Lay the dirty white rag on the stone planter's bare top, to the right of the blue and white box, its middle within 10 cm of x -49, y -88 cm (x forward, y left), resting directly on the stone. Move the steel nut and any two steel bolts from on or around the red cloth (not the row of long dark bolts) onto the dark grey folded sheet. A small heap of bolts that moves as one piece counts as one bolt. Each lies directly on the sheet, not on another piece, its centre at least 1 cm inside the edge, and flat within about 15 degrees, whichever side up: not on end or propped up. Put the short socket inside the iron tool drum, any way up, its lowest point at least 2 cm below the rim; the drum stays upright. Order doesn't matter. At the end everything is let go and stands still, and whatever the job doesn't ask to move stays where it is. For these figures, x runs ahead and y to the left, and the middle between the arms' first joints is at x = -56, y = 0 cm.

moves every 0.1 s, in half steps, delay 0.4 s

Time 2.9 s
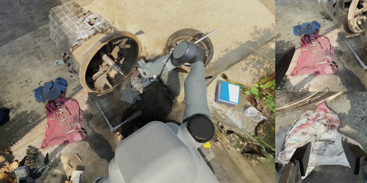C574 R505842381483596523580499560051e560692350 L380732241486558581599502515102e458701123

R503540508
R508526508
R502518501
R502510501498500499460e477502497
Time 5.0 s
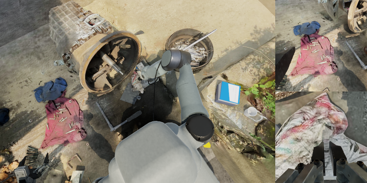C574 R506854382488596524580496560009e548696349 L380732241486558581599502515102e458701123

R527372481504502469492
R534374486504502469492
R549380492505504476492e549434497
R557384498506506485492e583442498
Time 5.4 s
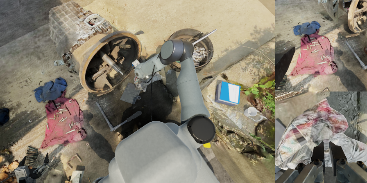C574 R512830378510596527579476556009e547678350 L380732241486558581599502515102e458701123

R566392497506510496492
R567396500509508504492
R586404507508508506492e636446470
R594412509508508506492e649462460
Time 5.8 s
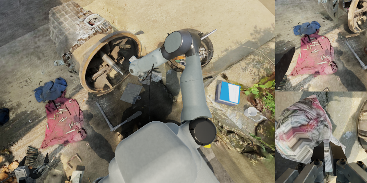C574 R523806377529591530575459552009e554662349 L380732241486558581599502515102e458701123

R596416509508510506492
R593416510508510506492
R596416514508510506492
R595416516508510506492
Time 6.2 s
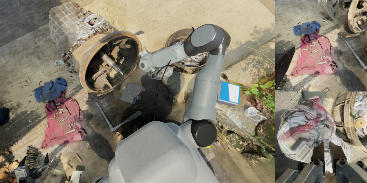C574 R541786380528590534580458544009e579652343 L380732241486558581599502515102e458701123

R593418515508510506492
R593416517510510506492
R593416517510510506492e574474399
R592414519510510506492e518396404
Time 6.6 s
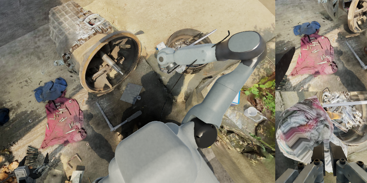C574 R561770382528589537584459536009e607649328 L380732241486558581599502515102e458701123

R611410520512510503492
R612416516510510502492
R614424506509512504492e473396404
R615424504511512505492e458396409
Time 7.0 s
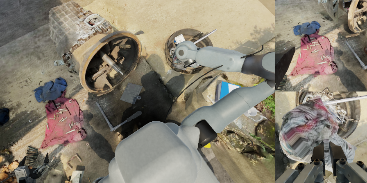C574 R580754385527588540587460528009e624646308 L380732241486558581599502515102e458701123

R623430495510512502492
R625438487510514502492
R623448475502510512492e469452422
R622456466493506521492e462452439
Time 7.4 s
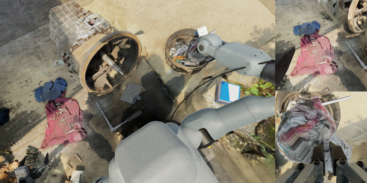C574 R602738387527586544590462520009e622626288 L380732241486558581599502515102e458701123

R633462456489506521492
R632472448487506521492
R628480442489506521492e485486494
R625486439492504520492e478482517
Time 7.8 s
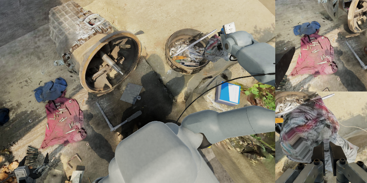C574 R625729382520588543594470516009e617616274 L380732241486558581599502515102e458701123

R630496437489504517492
R625502444489504517492
R604516469493504512492e520526551
R584528490498504506492e516528556
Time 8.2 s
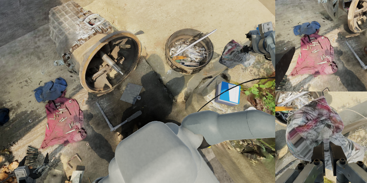C574 R648726370505594534598489518009e616615271 L380732241486558581599502515102e458701123

R563544500
R553550509
R540552519
R537554522
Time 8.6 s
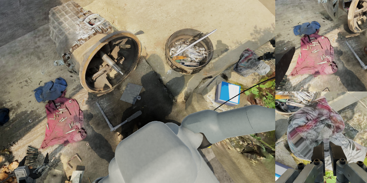C574 R667730362495596528599500517009e619619278 L380732241486558581599502515102e458701123

R534552523e519540538
R534548518e515540537
R528538511
R522532509
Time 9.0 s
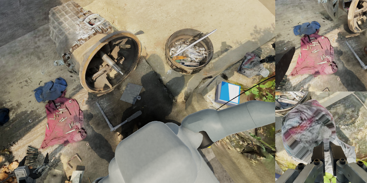C574 R676742365495596527599500516009e624627286 L380732241486558581599502515102e458701123

R517524505
R514516504
R509506499500502500526
R503500503502500501526
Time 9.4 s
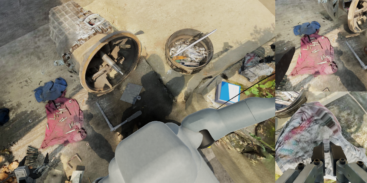C574 R680750368495596528599500516009e627634291 L380732241486558581599502515102e458701123

R500496504503500499521
R500498504500500500506
R498498504
R500498504
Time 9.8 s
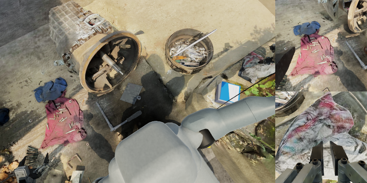C574 R682752368496596527599500516028e628636293 L380732241486558581599502515102e458701123

R501496503
hold
hold
hold
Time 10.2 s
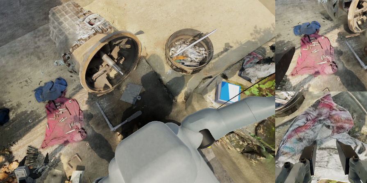C574 R682753368496596527599500516033e628635292 L380732241486558581599502515102e458701123

hold
R497474503505500498505
R495452502510500496505
R482416506521500496513
R466396508526500495511
R438408509532492500510
R410432515539484505505
R385466511541482511500
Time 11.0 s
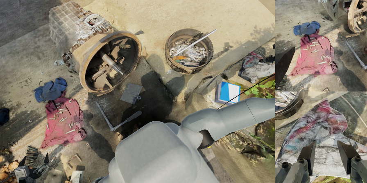C574 R681742369498594535599496516040e626629286 L380732241486558581599502515102e458701123

R374480513543482511500
R365488513542480513500
R365486511540480512500
R373490508541480511500
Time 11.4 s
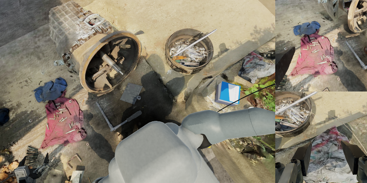C574 R667725372494581559597490523049e622621269 L380732241486558581599502515102e458701123

R378496506543480511500
R379506500543480511500
R380512496543480511500e542566476
R375524489525486513500
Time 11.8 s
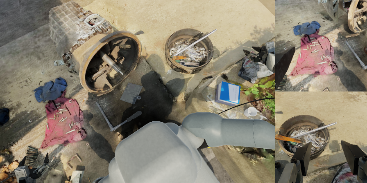C574 R642721375480558579593487534049e624624254 L380732241486558581599502515102e458701123

R372530484509494510500
R368538478503496508500e517534485
R367548471501496509500e525546487
R373552467501496509500
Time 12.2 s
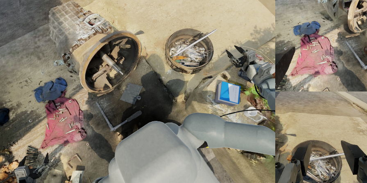C574 R619724375466534588589482541049e630633248 L380732241486558581599502515102e458701123

R377558462499496508500
R382564460499498508500e534566523
R383564458499496508500e538582524
R387564460500498511500
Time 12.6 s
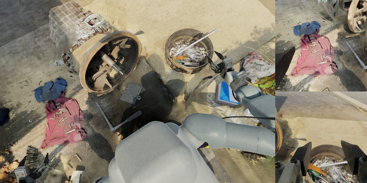C574 R594733370463531587589484543049e635641249 L380732241486558581599502515102e458701123

R389568460499498508500
R391574461497498507500
R396578463497496507500e510606621
R401588463493496506500e489604647
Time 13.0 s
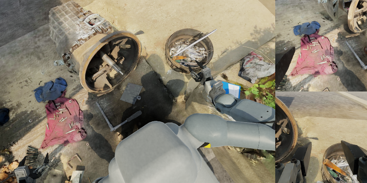C574 R572746362460530587588486545049e641654259 L380732241486558581599502515102e458701123

R408594466491496501500
R412598466478492491500
R416604467465486481500
R415604469462484478500
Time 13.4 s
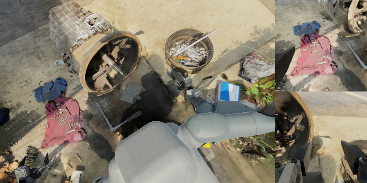C574 R551762355458530586588491547049e639671287 L380732241486558581599502515102e458701123

R421602472463488480500e422528574
R423604477465488481505e443538544
R433606483465490481505
R430606486468490483500
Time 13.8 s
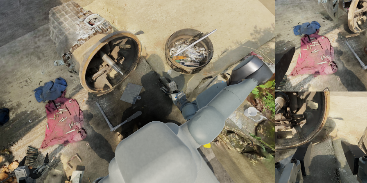C574 R535785349458552574584492553049e618680326 L380732241486558581599502515102e458701123

R433606490470490483500e420544541
R436610488471490481500e430552527
R440612493469492481500
R438608494479496487500
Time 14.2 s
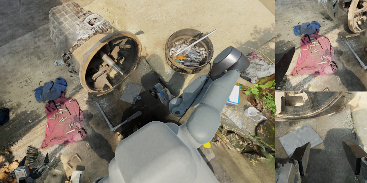C574 R521808343463576553579496561053e601686339 L380732241486558581599502515102e458701123

R443604502494500493500
R463584495496500494500e453574493
R478560500e481556488
R489528506
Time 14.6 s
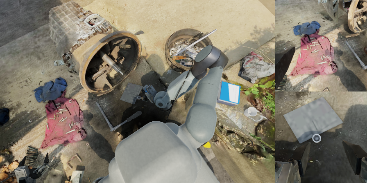C574 R507830340470589533575500567053e585697345 L380732241486558581599502515102e458701123

R495508502
hold
hold
hold
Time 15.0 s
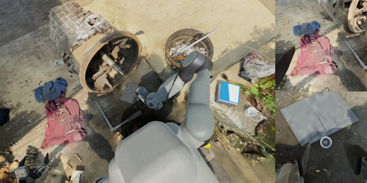C574 R502843338473591531574499567053e576707345 L380732241486558581599502515102e458701123

hold
R502520501
R504542500
R505554498
R504552502
R501544503e497534486
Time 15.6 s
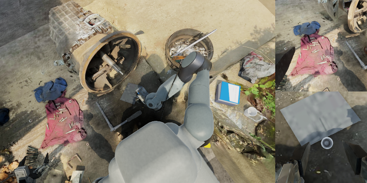C574 R501844339472591532575499566053e575709344 L380732241486558581599502515102e458701123

R503536503e504530486
R502524501
R500516500
R498508499500500500460
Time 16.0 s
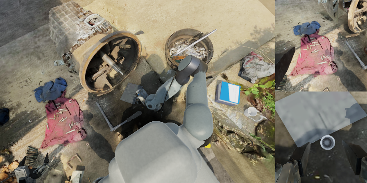C574 R502854339472591532575499567053e572715343 L380732241486558581599502515102e458701123

R501504498500500500460
R501502498500500500460
R499502497500500500475
R499500497500500500475
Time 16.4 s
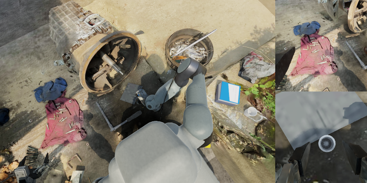C574 R502858339473591532575499566044e572718341 L380732241486558581599502515102e458701123

R499500497500500500475
hold
hold
hold
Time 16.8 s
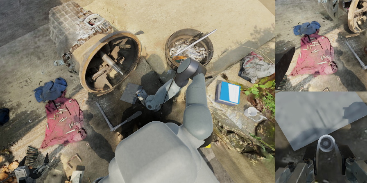C574 R502858339473591532575499566026e573717341 L380732241486558581599502515102e458701123

hold
R505478498
R511456500
R524418505500504500490
R534392507499506502490
R547384513499508502490e608430491
R559388520498510499490e619434474
R571398534499516497490
R573404543501518498490
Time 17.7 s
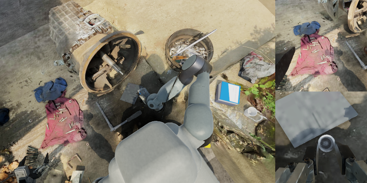C574 R507844341474591533577499564026e583709342 L380732241486558581599502515102e458701123

R583416550503518499490
R590426555503518499490e602448432
R593434558502518496490e594456424
R593434562502520496490
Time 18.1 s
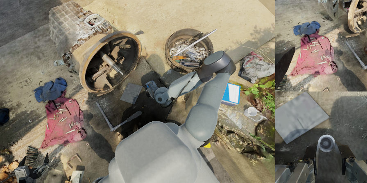C574 R523824347480592535583497555026e604695336 L380732241486558581599502515102e458701123

R593438562501520498490
R595440568503518499490
R598446571503518497490
R603452575504520495490
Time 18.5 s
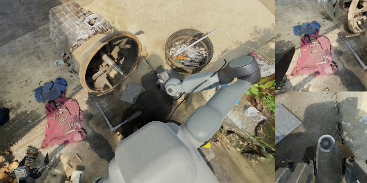C574 R543810358488592538590494544026e622684322 L380732241486558581599502515102e458701123

R603460580503522497490
R604466582503524499490
R607476587504532502490
R608482590504538506490e502484494
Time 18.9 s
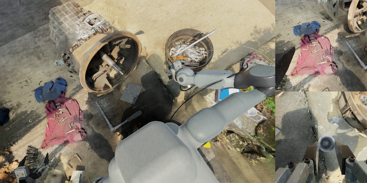C574 R563800371495592540594491532026e633678309 L380732241486558581599502515102e458701123

R610494591504538506490e494488508
R614504591503538503490
R610516589503536503490
R607518592505536504490
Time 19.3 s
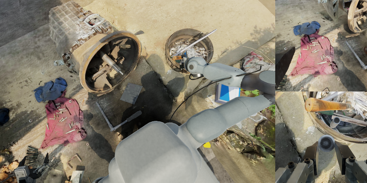C574 R583795387501591540599494511026e636677304 L380732241486558581599502515102e458701123

R603542586503536503490
R597562579501534503490
R575590564500520500490
R558608552501508498490
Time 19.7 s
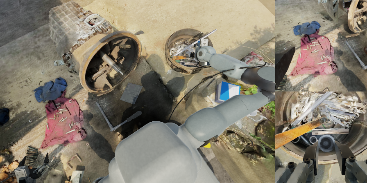C574 R603798405508591541599498485026e632678309 L380732241486558581599502515102e458701123

R542620530e446582547
R532616522e448592532
R524592516
R521566513
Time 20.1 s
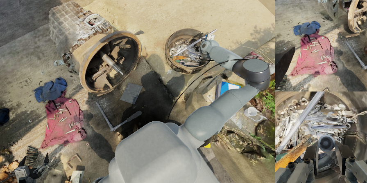C574 R615815419511591540596501471026e623688320 L380732241486558581599502515102e458701123

R521542513
R518534510
R512522507
R510516502
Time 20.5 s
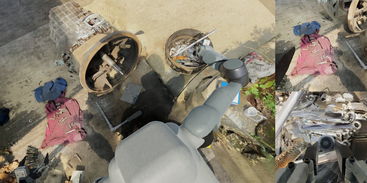C574 R617835422512591539596500471026e614702327 L380732241486558581599502515102e458701123

R503510497500500500519
R500508494498498499519
R501506492498498499516
R499502497500500500505
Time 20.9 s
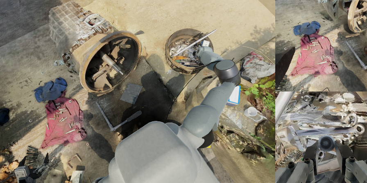C574 R619840424513591541595500470026e609707329 L380732241486558581599502515102e458701123

hold
hold
hold
hold
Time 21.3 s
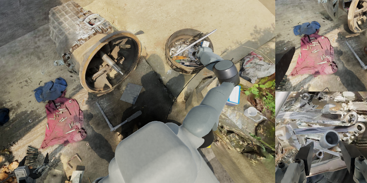C574 R619841424513591540595500470043e609708329 L380732241486558581599502515102e458701123

hold
hold
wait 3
R500476496502498501500 L489520506500496500500
R499452493503494499500 L480540511500494500500
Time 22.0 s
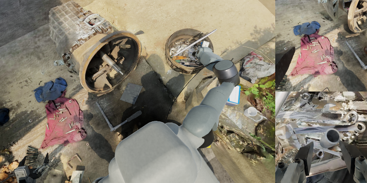C574 R619841423513591540595500470043e609708329 L380732241486558581599502515102e458701123

R496410490505490498500 L467574521499488497490e471482501
R484386482508488501500 L454600528500484496490e455480503
R471374475509486504505 L454620528497484492486
R461372473508484501505 L449620529497482492491
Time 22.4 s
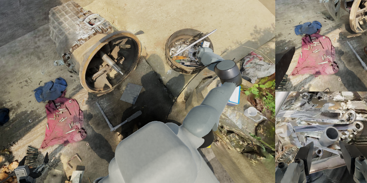C574 R621836422513590541596499471043e614702326 L378735242484558580598502518102e456701123

R449370472510484502513 L448616532498482495487
R444372468510484502511 L449618533500482496490e430516527
R439376464510484502526 L449620533500482496488e425514534
R433378464510484502521 L448624531498484495492
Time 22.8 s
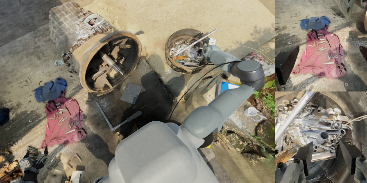C574 R620812417511588547598498480047e627685316 L367757248475559577595501530087e447701125

R427386461510484502531e517428444 L446622532498484495489
R425392460508484501522e509428452 L443620533498484495492
R440420467505488498521 L444618535498484495488
R456446475504492500511 L443618537497482497491
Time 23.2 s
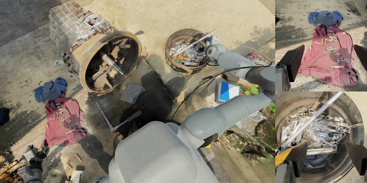C574 R612786410507584554599499489072e636671302 L356780255467560573591499542073e433706132

R475474487502496501506 L444616542497482497487
R491488501 L445614549499480497491
R497496503 L444612551489492495486e484594602
R497496503 L447612554480508492489
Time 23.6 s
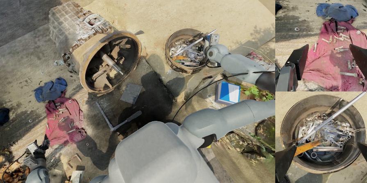C574 R601770403503582558600499497099e638661294 L344803263460561568585497553060e421717145

R496496505 L437596558475514492484
R496496505 L441594558473516491489
R497496503 L456572544481512494491
R498496504 L465550527486506496495
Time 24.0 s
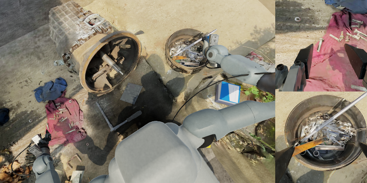C574 R600769403502582558600499497100e638660292 L335827273460568562583498556045e416733165

R498496504 L482528506493502497500
R498496504 L492510499
R498496504 L496504494
R498496504
